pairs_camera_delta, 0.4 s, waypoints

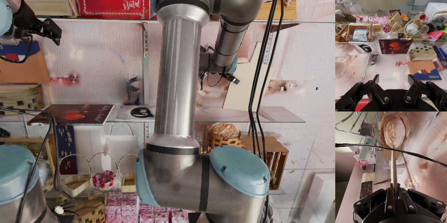R 321 -147 1002, 83 46 32, -8 -47 88, 14. L -389 -218 666, -6 20 98, -100 -2 -5, 88. Camera 418, 2 -93 -38

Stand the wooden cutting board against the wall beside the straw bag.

R: position x=-7 y=-2 z=+33 rotation rx=-2.7 ry=+3.8 rz=-1.5 grip=-14
